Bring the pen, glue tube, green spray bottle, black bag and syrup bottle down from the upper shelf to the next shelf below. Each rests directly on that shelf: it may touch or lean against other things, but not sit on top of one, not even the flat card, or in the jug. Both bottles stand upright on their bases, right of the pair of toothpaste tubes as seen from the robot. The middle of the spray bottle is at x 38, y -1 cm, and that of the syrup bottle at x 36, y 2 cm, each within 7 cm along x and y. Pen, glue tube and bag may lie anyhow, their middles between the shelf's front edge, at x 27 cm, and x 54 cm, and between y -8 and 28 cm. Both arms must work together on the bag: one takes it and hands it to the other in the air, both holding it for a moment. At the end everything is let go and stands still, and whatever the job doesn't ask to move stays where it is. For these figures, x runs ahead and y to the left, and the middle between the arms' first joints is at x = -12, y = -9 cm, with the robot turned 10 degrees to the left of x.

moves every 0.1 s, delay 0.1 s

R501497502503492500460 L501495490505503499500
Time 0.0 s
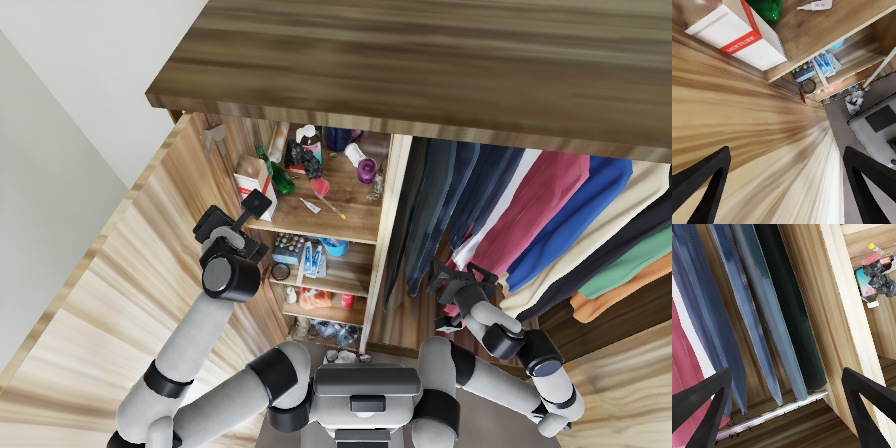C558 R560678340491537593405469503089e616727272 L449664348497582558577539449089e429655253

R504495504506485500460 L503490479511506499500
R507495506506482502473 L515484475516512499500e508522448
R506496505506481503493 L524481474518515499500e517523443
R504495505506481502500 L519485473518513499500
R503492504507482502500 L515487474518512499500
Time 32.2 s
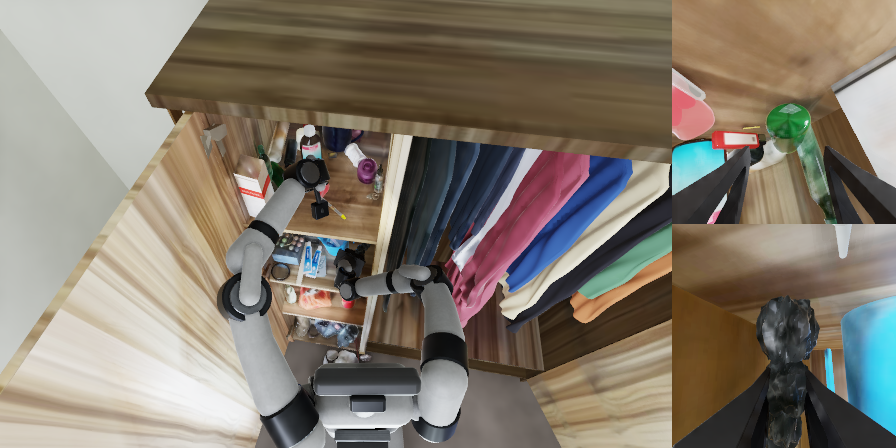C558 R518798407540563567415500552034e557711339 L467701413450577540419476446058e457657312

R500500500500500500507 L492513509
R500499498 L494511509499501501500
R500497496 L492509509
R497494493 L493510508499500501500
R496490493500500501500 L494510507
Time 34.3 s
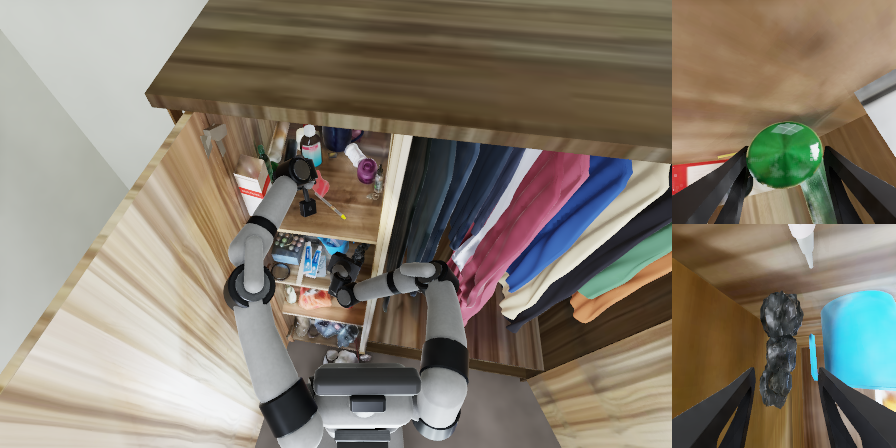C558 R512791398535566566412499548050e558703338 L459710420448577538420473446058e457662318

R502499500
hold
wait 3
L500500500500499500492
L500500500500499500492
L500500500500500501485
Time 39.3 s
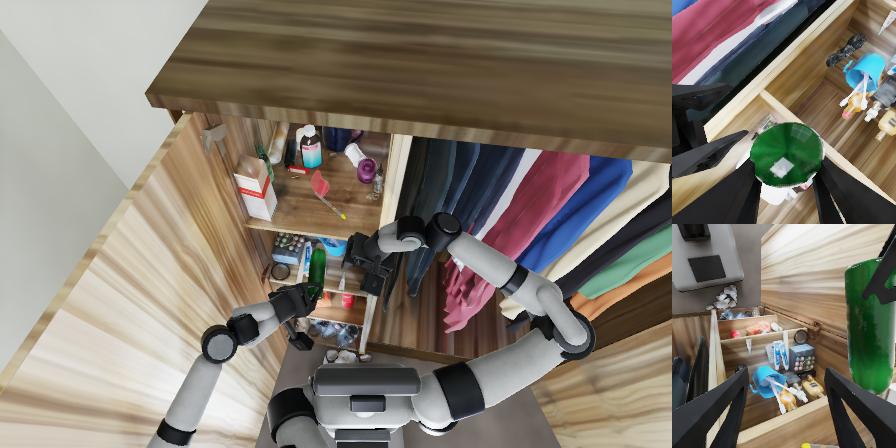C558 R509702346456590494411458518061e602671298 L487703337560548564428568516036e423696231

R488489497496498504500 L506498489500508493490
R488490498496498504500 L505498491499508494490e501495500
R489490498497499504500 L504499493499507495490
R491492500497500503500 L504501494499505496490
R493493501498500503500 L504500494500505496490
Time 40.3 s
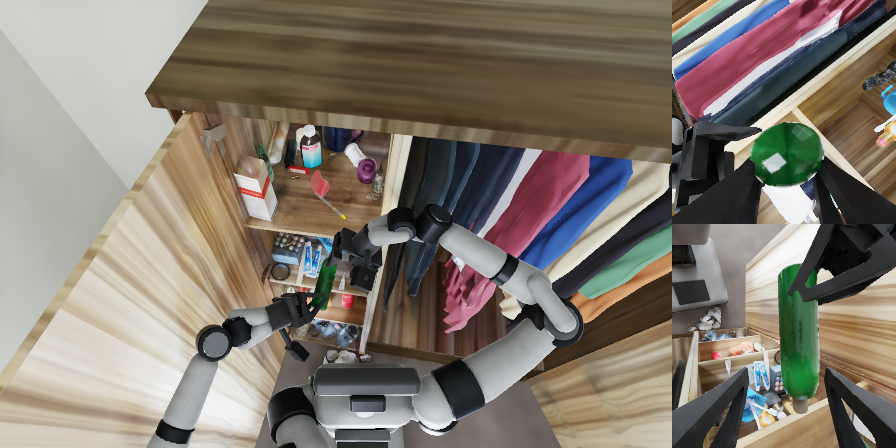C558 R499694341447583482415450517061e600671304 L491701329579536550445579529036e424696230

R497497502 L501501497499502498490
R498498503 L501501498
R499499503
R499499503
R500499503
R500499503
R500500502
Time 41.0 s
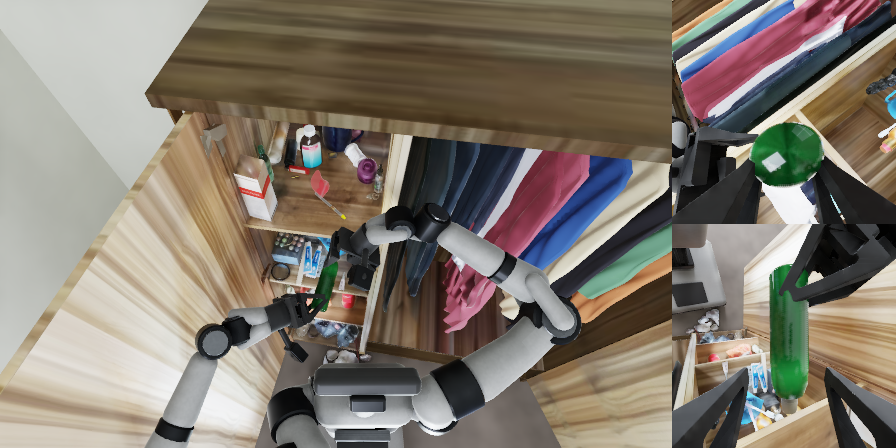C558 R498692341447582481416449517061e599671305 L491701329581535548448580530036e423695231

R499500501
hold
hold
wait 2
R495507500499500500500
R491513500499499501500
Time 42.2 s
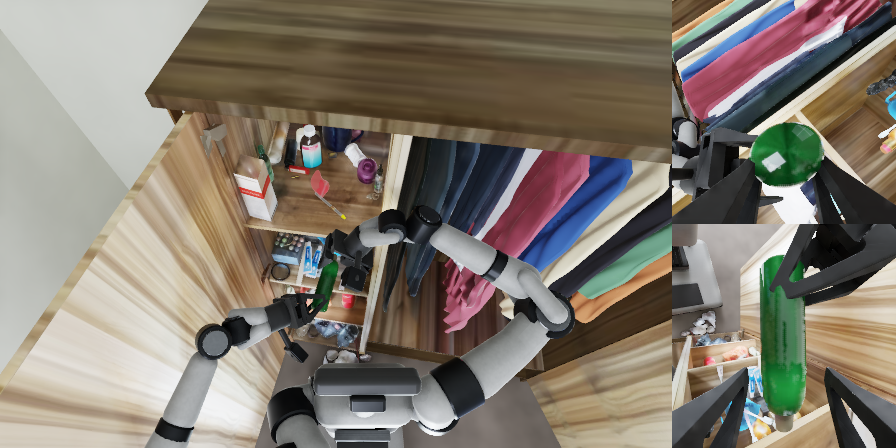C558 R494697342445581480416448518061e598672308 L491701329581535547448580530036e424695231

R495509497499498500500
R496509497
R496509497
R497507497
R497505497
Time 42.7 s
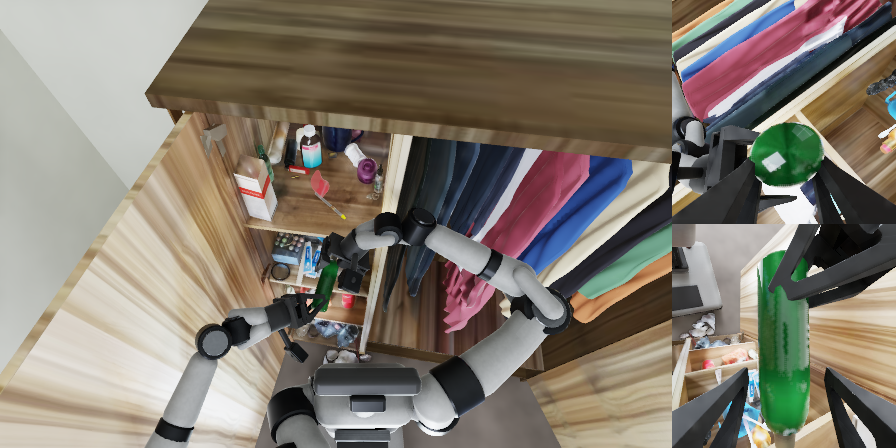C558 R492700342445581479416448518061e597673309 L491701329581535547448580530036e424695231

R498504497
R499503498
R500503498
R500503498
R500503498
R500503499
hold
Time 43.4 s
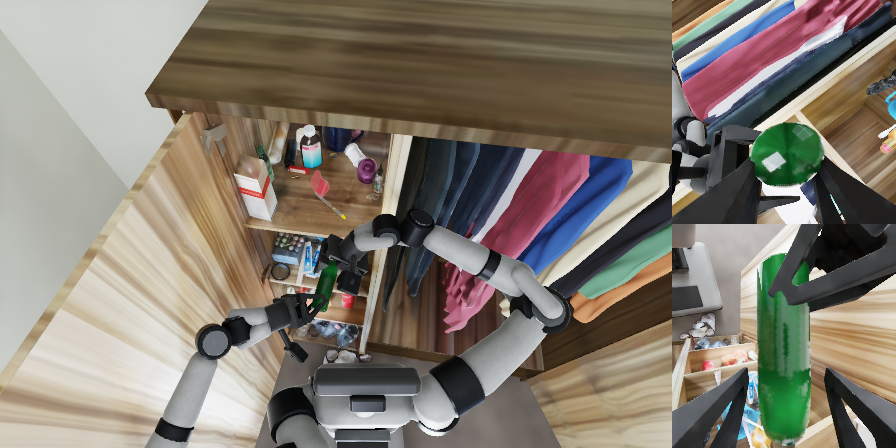C558 R492700341446581479416448517061e597673310 L491701329581535547448580530036e424695231

hold
hold
R500500499500500500460
R500500499500500500460
R500500500500500500460
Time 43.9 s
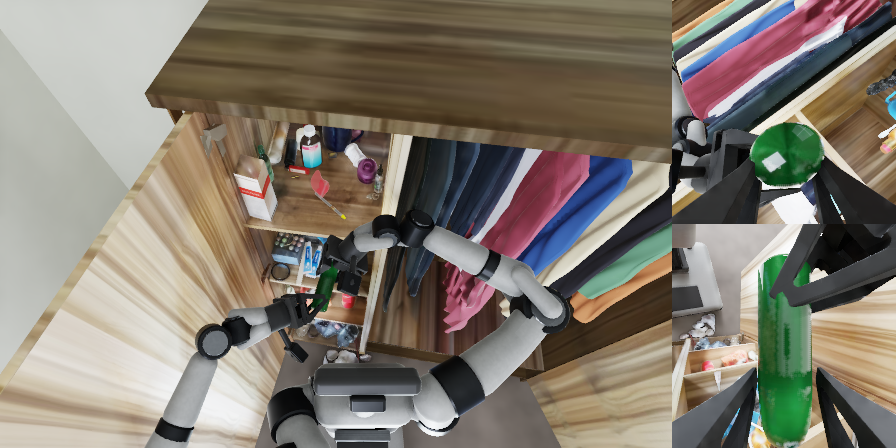C558 R492701341446581479416448517047e597673310 L491701329581535547448580530036e424695231

R499499500500500500466
R500499500500500500466
R500499500500500500466
hold
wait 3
L500500500500500500523
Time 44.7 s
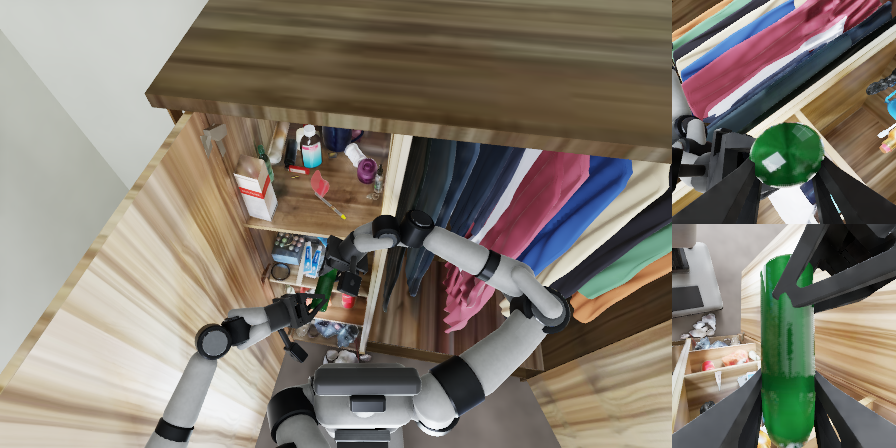C558 R492701341446581479416449517034e597673310 L491701329581535547448580529036e424696231

L500500500500500500523
L500500500500500500517
hold
hold
hold
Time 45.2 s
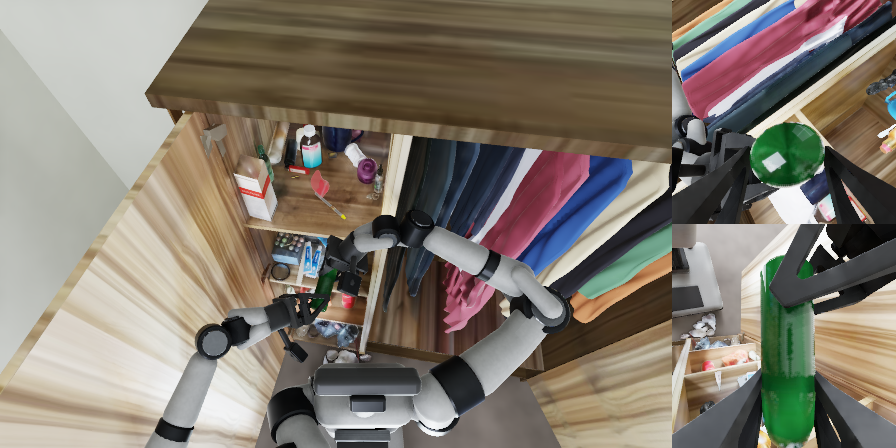C558 R492701341446581479416449517034e597673310 L491701329581535547448580529058e424696230

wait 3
L494498496
L487495493501499501500
L480491491502497501500
L478489490502495501500
R499509507503501498490 L477481495502490499500
R498519513507503495490 L475474502502485497500
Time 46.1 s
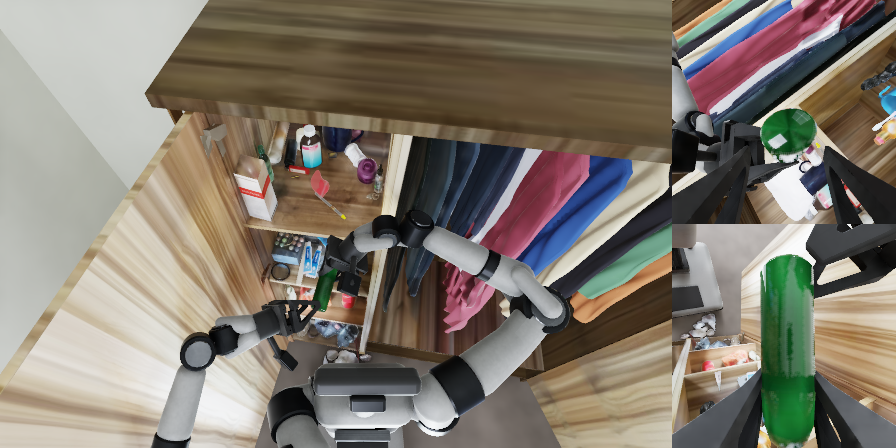C558 R492701341446582479416449517034e597673310 L484698324579535551446579529058e425702226

R497523515508504495490 L482474514498484494500
R497520513508504495490 L490478523495485491500
R496521513509503494490 L498483529492486491500
R496523514510503494490 L503484530491487490500
R496526516511503494490 L507487530490487490500
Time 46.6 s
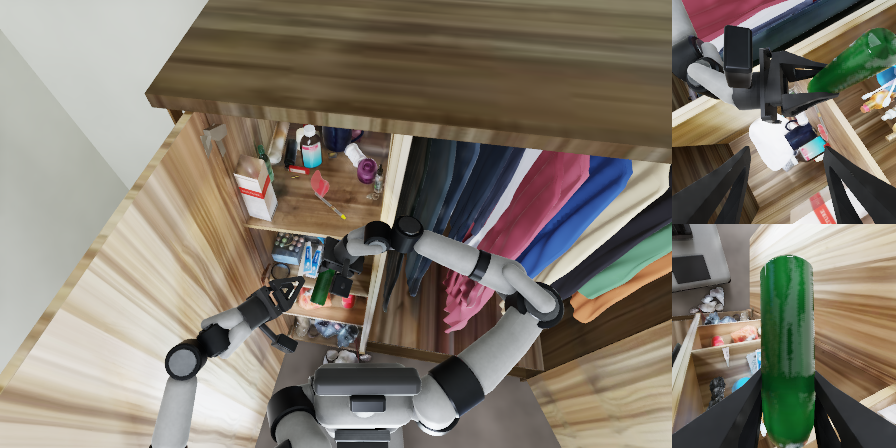C558 R491712348453588493412455517034e595674312 L478685332568528567452587513058e427702224

R496527517512504493490e495508511 L508489529489487490500
R497528518512503493490e495509512 L509491526488488490500
R497529517511502494490 L509492525487488490500
R499529519511503494490 L509494523487488490500
R498527518511503494490 L509495521488488490500
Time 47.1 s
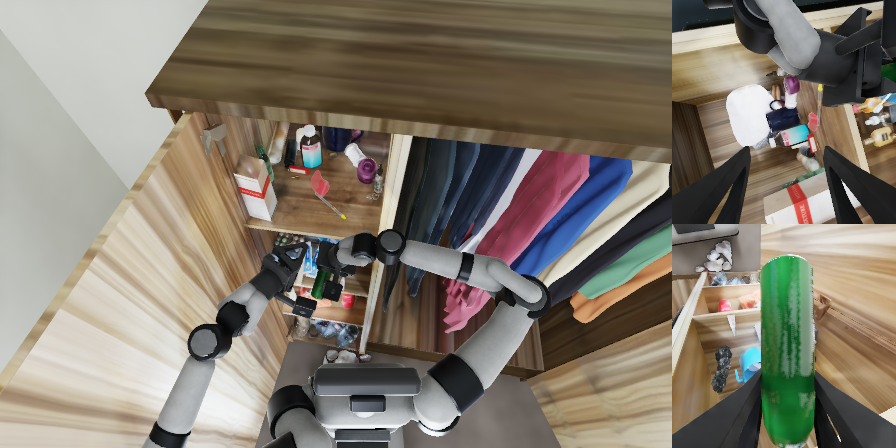C558 R491728360466593516408464515034e591676317 L481678347556529578473595484058e424689231

R498526519512502494490 L508497521488488489500
R499526519512502494490 L508498522487489489500
R500525521512502495490 L507499523487490489500
R501525522512502495490e492511512 L505499524488490489500
R503525524512502494490e492513512 L501499527488488488500
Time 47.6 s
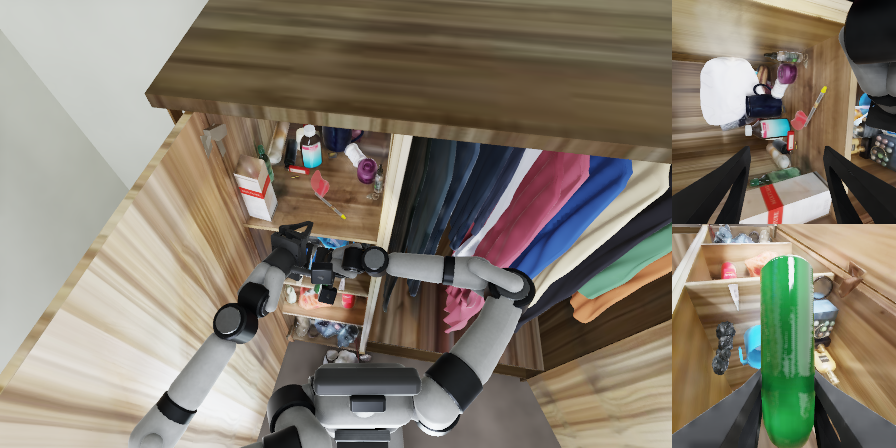C558 R491742369477591536405471512034e587679322 L485676358546536581498592461058e423677241

R503527522511502494490 L502500527488488488500
R505528522511502494490 L502501527488489488500
R504527523512501494490 L501502527488489488500e510476529
R503526523512501495490 L500502529489488488500e511477530
R503526523512500495490 L502500528490488490500
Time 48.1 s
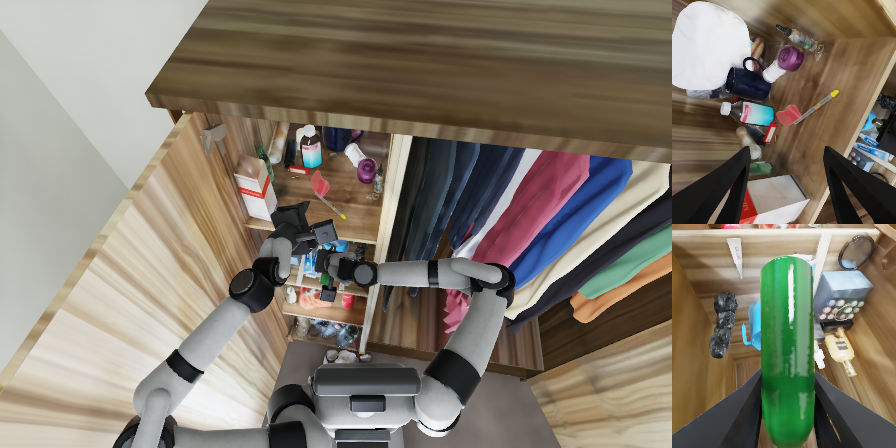C558 R493754379488584553403479510034e582684327 L485676370539543582526580446058e424666255

R504526522511499495490 L505499528490489489500
R504525522511500495490e491520511 L500506531488487488500
R504525522512500495490e491523511 L499507532489487488500
R506528521511500495490 L501506532490488489500
R508529520510499494490 L500507533490487489500
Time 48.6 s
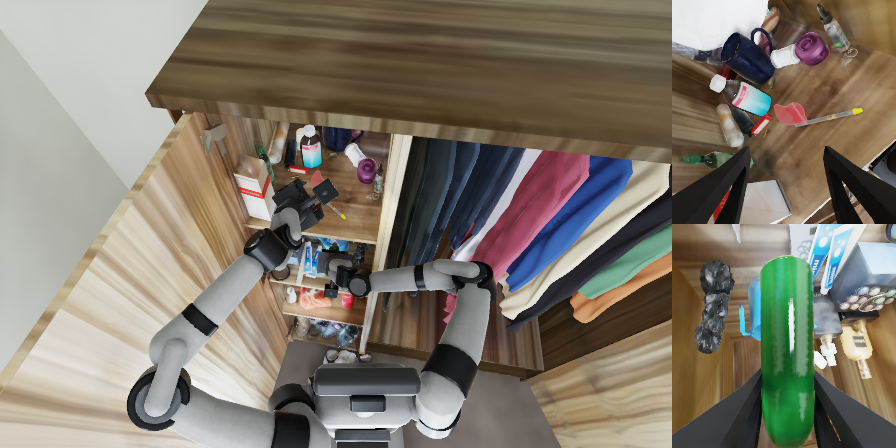C558 R496768392495570571401487506034e575693332 L484676387529551581557559443058e430658273

R507527521511499495490 L499508534490486488500
R503522518510499496490 L500508534491486488500
R502519513507498497490 L500509534491487489500
R501515511506498498490 L500510534492487489500e513504540
R502515512507499498490 L500509535493487489500e515506538
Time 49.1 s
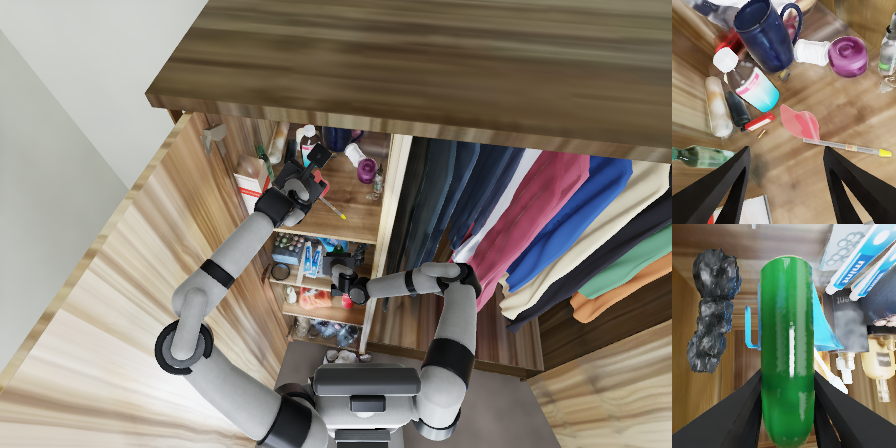C558 R499780399500560580400496504034e570701336 L483679402521557579578539451058e436655290

R502515511506499498490 L499512535494488489500
R502517508505499498490 L499512534495488490500
R501513507504499498490 L500511532496488490500
R501511505503499499490 L500511528497489491500e523502521
R500508503e501512500 L500510521498492493500e522499513
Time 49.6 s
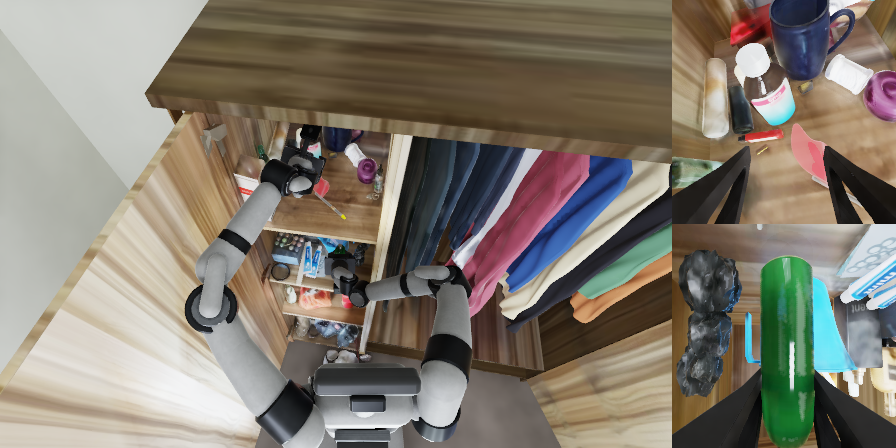C558 R501788405502552585400499503034e567708337 L481683420513561578594517471058e444659308

R500507502e502511500 L501504517499493495500
R501507501 L506496515501495494500
R503505503 L505499513501495495500
R502504503 L502505511500496496500e515499505
R500503502 L500504509500496497500e516497502
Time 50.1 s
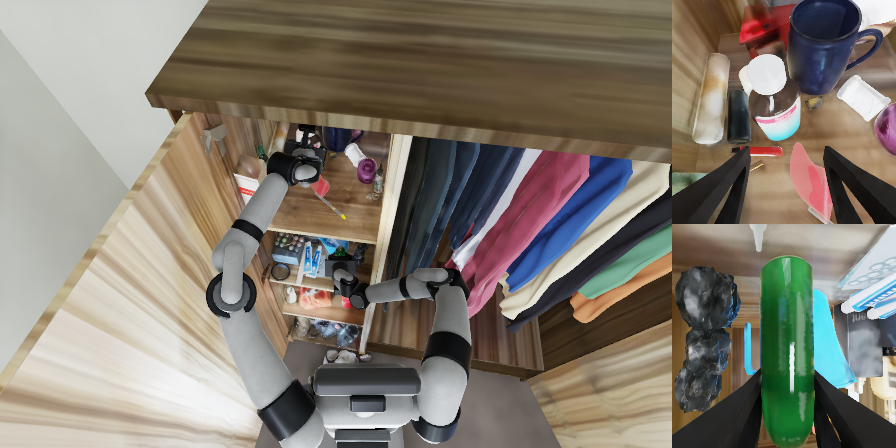C558 R501791405501551586400499502034e567711337 L481686428509561579598509482058e451660314

R500502501 L503498507500498497500
R499501501 L507493505501499497500
R500502501 L503498505501498498500
R500502501 L500502505500498498500
R500502501 L498502506500497498500e510499502
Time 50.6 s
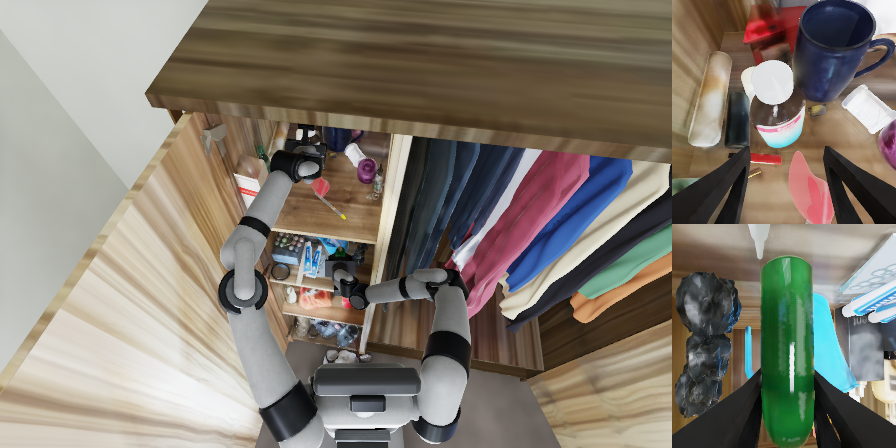C558 R501792405502551586400499502034e566712337 L481686431508560580599506486058e456659315

L499502504e509498500
L503499502
L506495500
L504496500
L502497501
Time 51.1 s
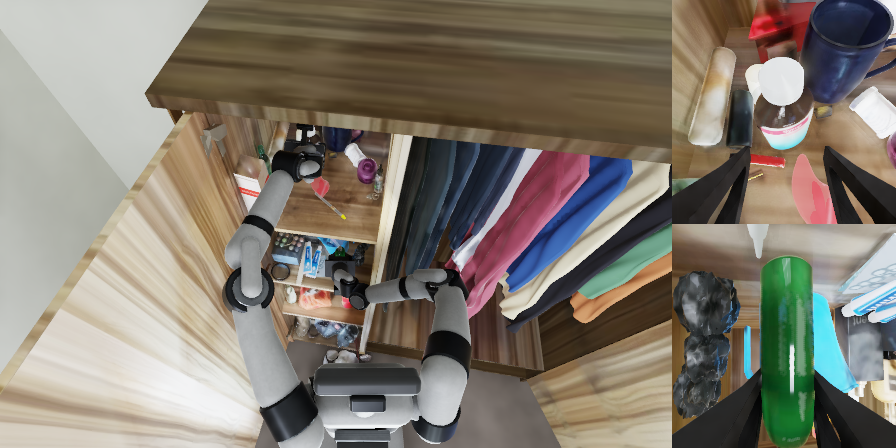C558 R501792405501551586400499502034e566712337 L480688433505561579599505489058e458660316

L502497501
L502497500
L502498500
hold
hold
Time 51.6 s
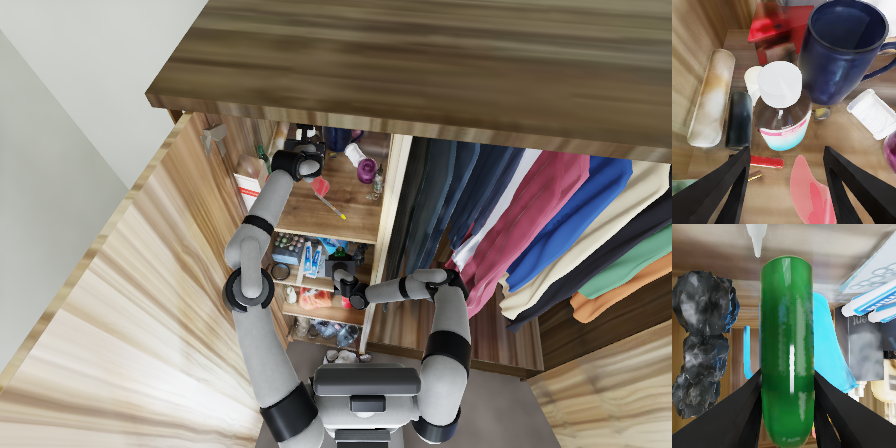C558 R501792405501551586400499502034e566713337 L480687433506560580599504489058e458659316

hold
hold
hold
R500500500500500500522 L500500500500500500531
R500500500500500500522 L500500500500500500531
R500500500500500500520 L500500500500500500518
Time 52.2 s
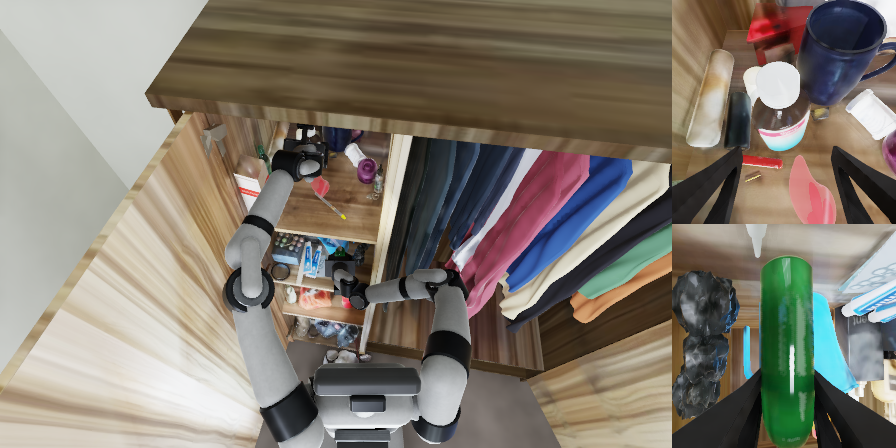C558 R501793405501551586400499502043e566713337 L481687433506560580599504489078e458659316

hold
hold
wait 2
L500504507501500499500
L501508515502499498500
R500497497 L501512518502498498500
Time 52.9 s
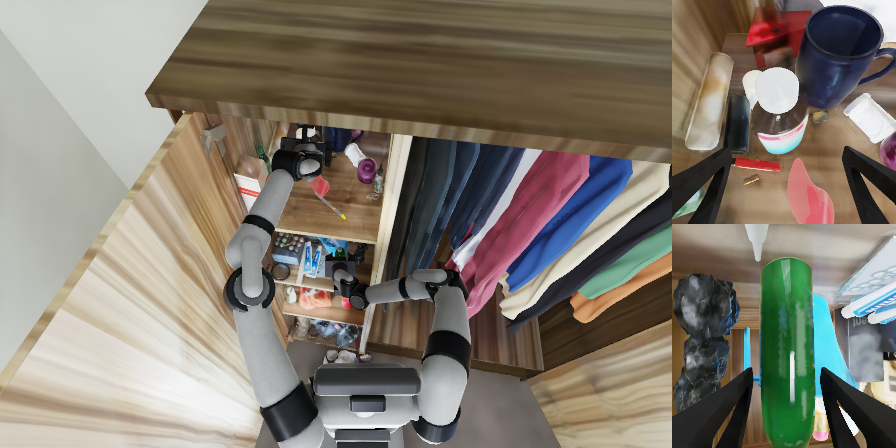C558 R501793405501551586400499502054e566713337 L481686434507559581599503489088e459660316

R500495495 L501516516501497499500
R500492491 L500514514
R501490489 L499511513501498500500
R502487487499500499500 L497511512
R501486487 L499511510
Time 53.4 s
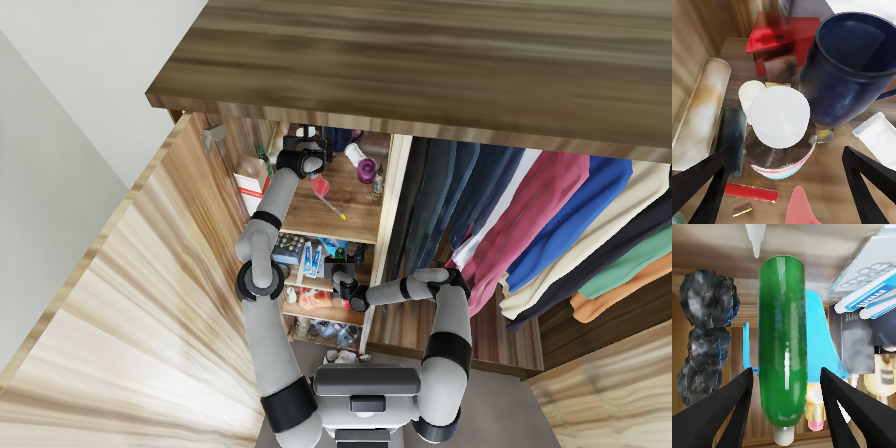C558 R500790402500551586400499501054e567710337 L481691442506556582600500493088e462664322

R502490491499500499500 L500508506
R504494492499500498500 L500506504500499500500
R504494491 L499504504
R503494491499500499500 L498504504
R502495492 L498504503
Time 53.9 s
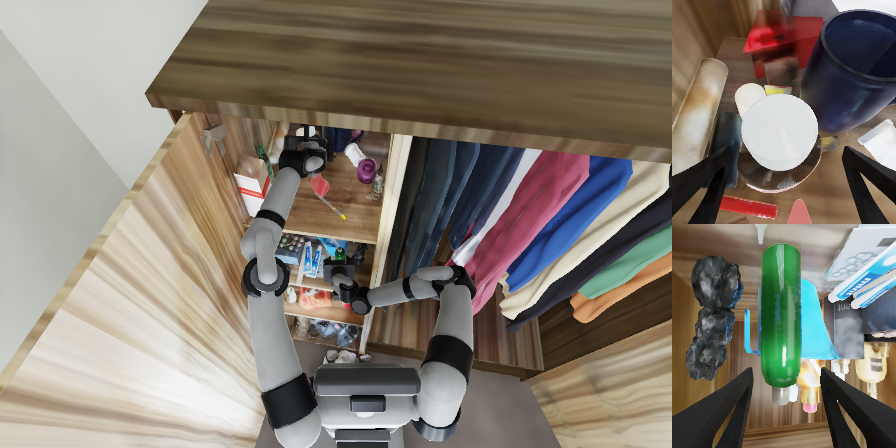C558 R499785397499551586400500499054e569705336 L481693445506556583600500493088e464666324

R504496493499500499500 L498504502
R503496493 L499504502
R503496494498500499500 L499504502
R503497494 L499504502
R503498496 L499503501
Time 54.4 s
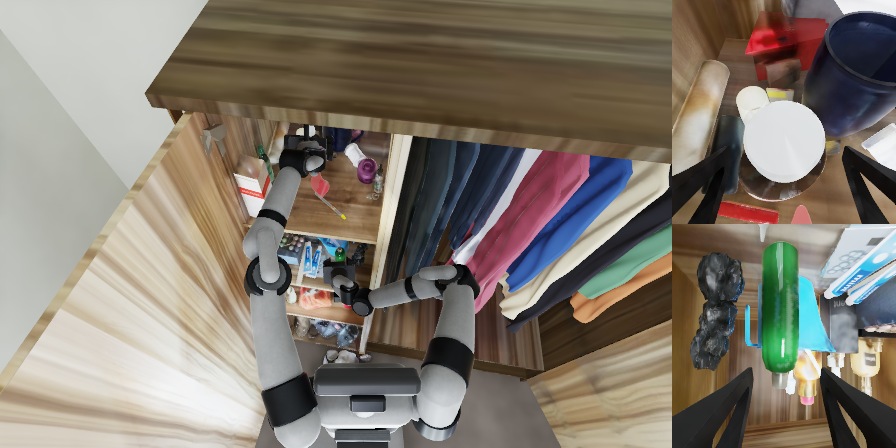C558 R499782395498552585400500498054e570703336 L481694446505555583600500494088e465667325

R502500497 L499503500
R502501498 L499503500
R502501498 L499504500
R502501497 L499503500
R502501497 L499502500
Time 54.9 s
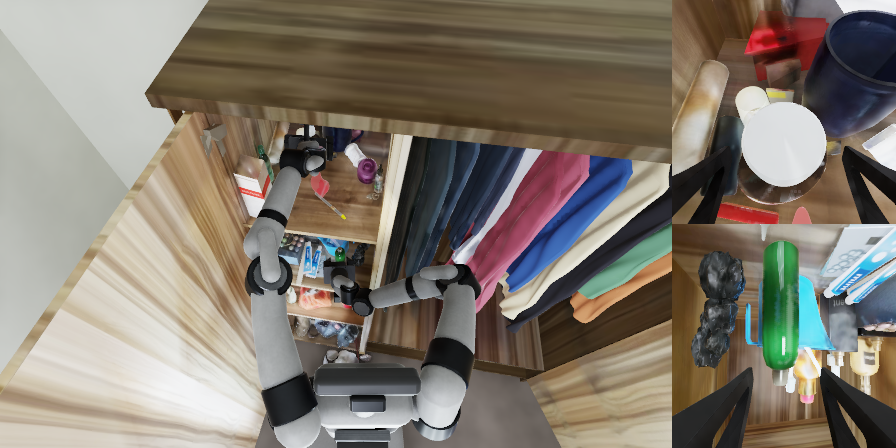C558 R499782395498552585400500498054e570702336 L481694446505556583600500494088e465667325

R502500498
hold
hold
hold
hold
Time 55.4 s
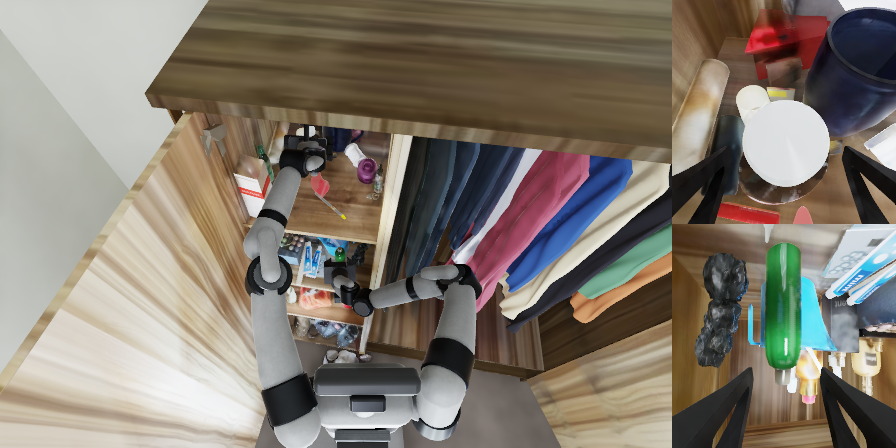C558 R500782394499553585400501498054e571702335 L481695446505556583600500494088e465667325

L500500500500500499460
L500500500500500499460
L500500500500500500460
L500500500500500500460
L500500500500500500460
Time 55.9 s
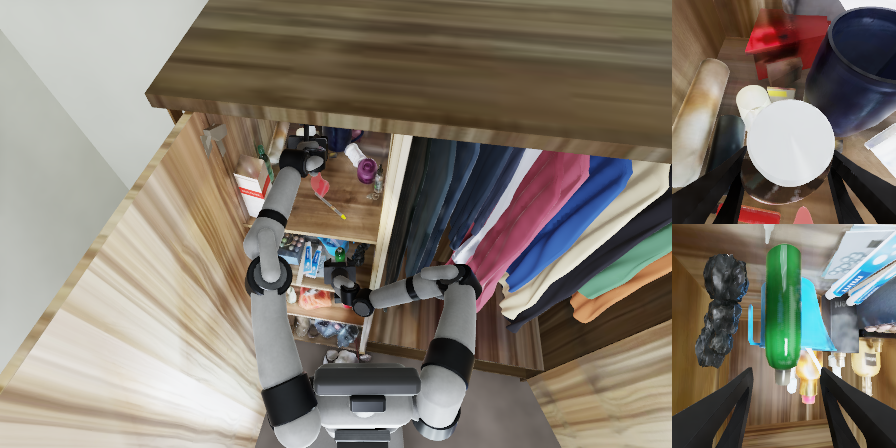C558 R500782394499553585400501498054e571702335 L481695446505556583600500494060e465667325

L500500500500500500460
hold
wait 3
R500491495499497499490 L499485498501502501490
R500482489498495498490 L499470496502504503490
R500476488498495498494 L502465490501506504490
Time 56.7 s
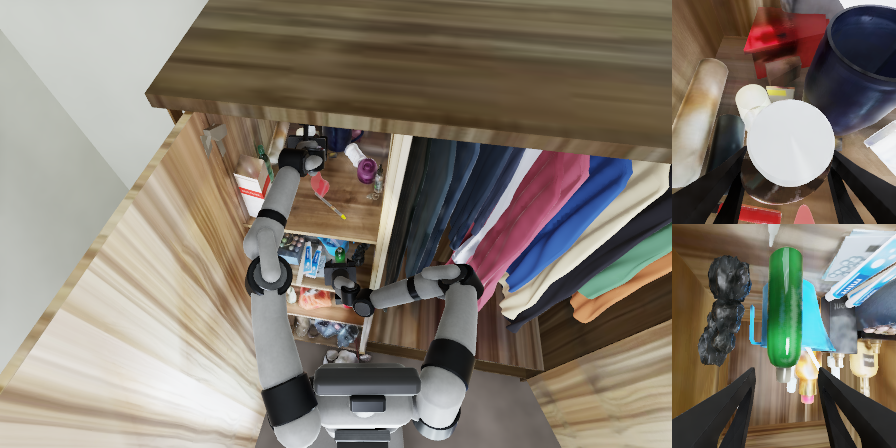C558 R500780392498555584400502496047e572699335 L480694446506557582600501492059e465666325

R500476489498495498500 L507463485502508504490
R500476489498495498500 L506472480500508504490
R499474490498495499500 L498478478498506505490
R499474489498495499500 L494484472496506506490
R500474489498495499500 L497487466496508506490
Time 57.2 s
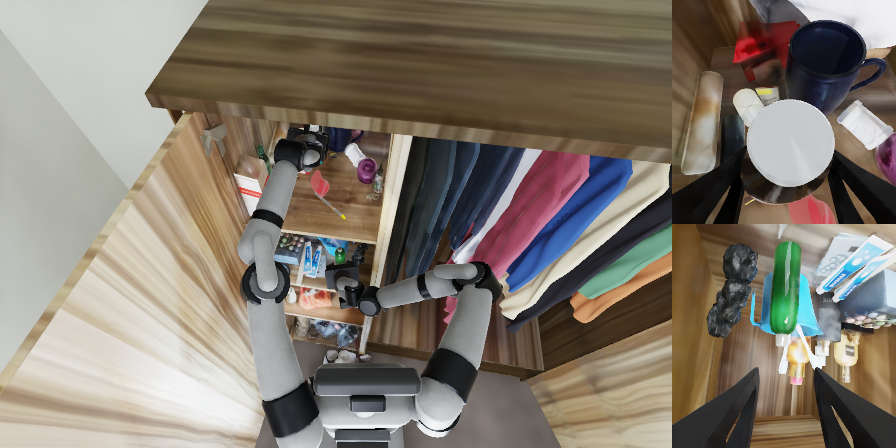C558 R501771385494559581401507488044e576688330 L483684438513560579598506479059e465661319

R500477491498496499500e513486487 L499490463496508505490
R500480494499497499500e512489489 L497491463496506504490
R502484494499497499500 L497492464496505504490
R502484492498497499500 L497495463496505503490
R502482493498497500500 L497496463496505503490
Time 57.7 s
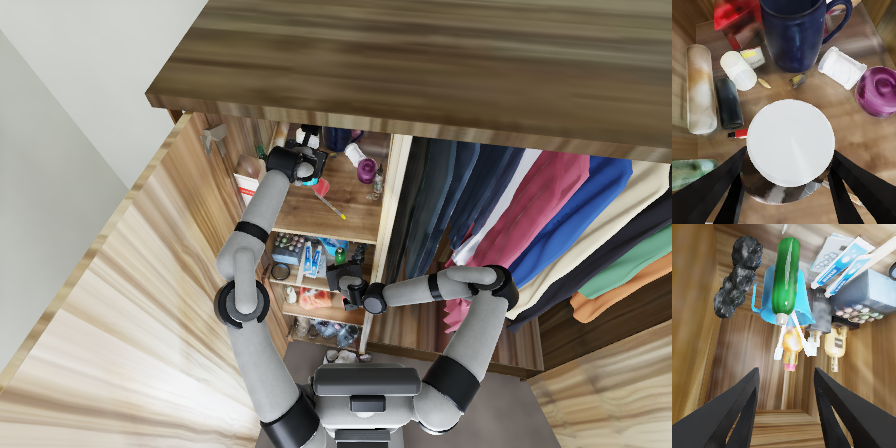C558 R502761379491563577402510481044e581680324 L483683419517570569593512465059e456653306

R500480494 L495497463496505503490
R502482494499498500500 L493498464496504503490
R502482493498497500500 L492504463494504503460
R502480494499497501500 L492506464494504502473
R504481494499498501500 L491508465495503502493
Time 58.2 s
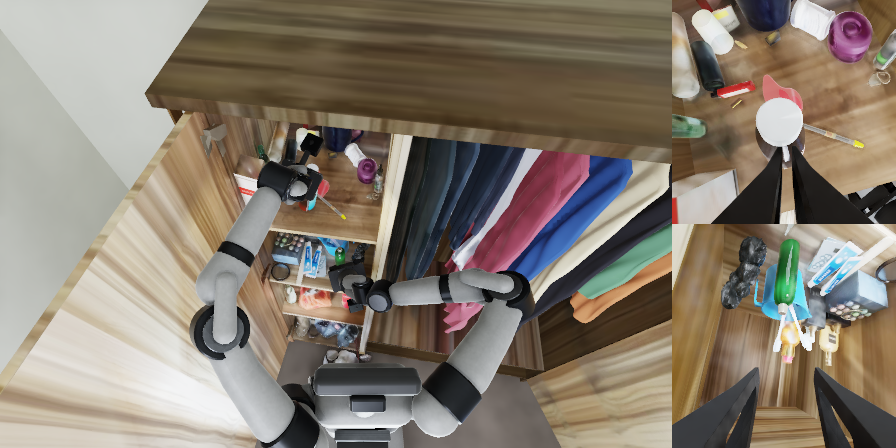C558 R504753375489566574403510476044e585674317 L482684400520577560589512455004e450650295

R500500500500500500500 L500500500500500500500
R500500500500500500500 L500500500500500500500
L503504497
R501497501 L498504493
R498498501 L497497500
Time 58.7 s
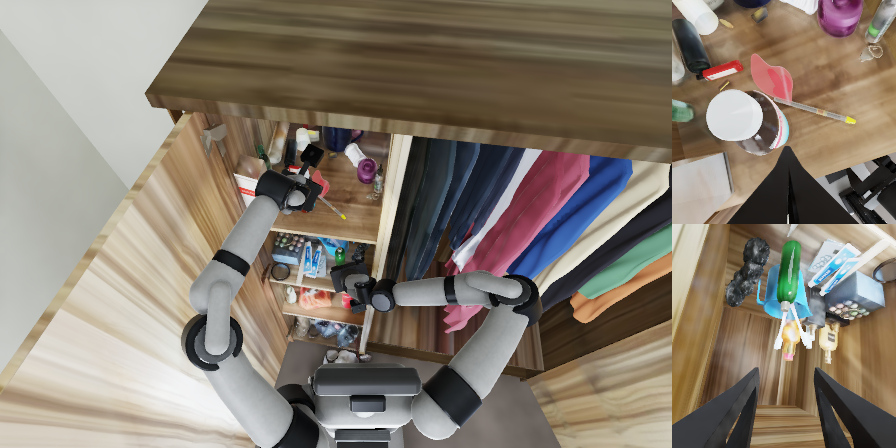C558 R505751373489567574404510476044e586672314 L481687395521580557587511453000e448650291

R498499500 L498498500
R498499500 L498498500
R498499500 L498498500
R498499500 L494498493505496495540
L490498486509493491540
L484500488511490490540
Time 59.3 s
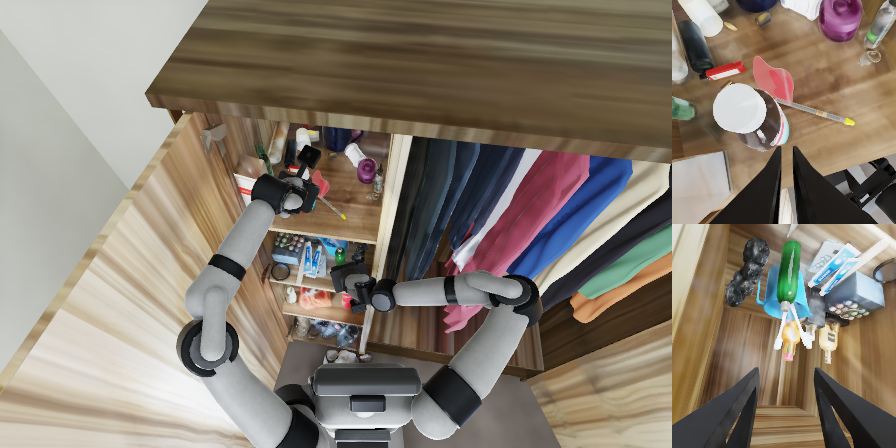C558 R505751373489567573404510476044e586672314 L480687393522576561589509456019e446650288

L483499497512489490539
L489505506510490491526
L493510513509491492512
L501513519506495495500
L503518519501498498500
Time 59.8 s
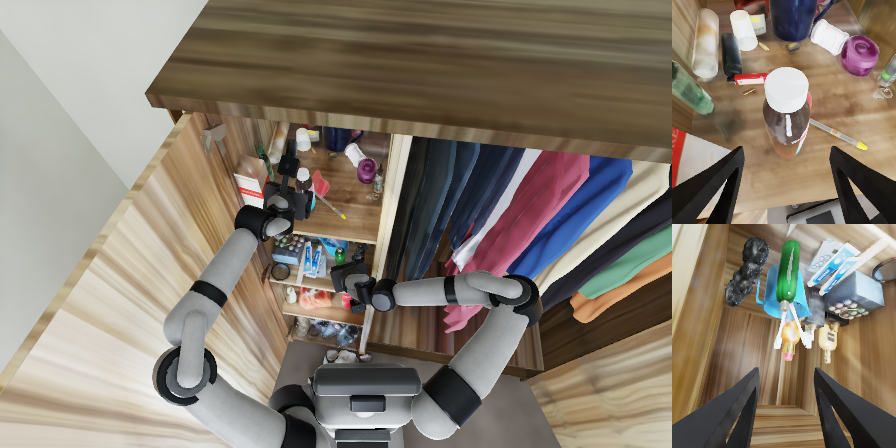C558 R505751373488567573404510475044e586672314 L475687395522559577596501472068e439653279

L503514514
L503510513
L503507513
L503507513
L503506511
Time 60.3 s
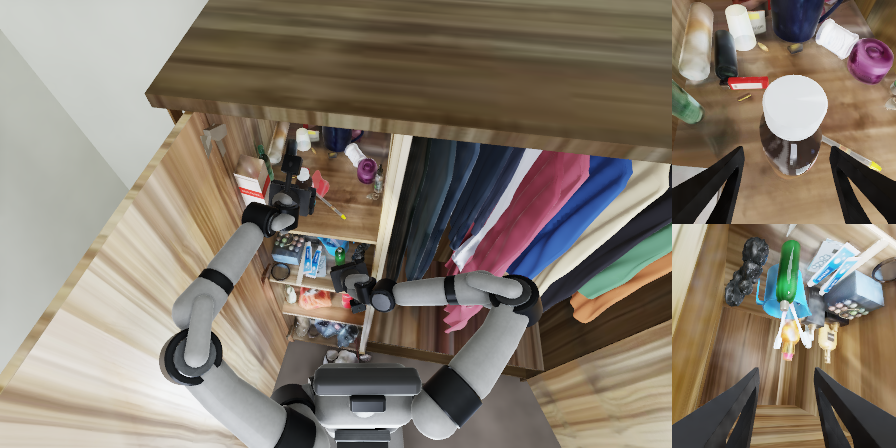C558 R505750373488567573404510475044e586672314 L476692401523559577596499473068e440653285

L503504508e498503509
L502504506e497504508
L501505506
L500507506
L501505508
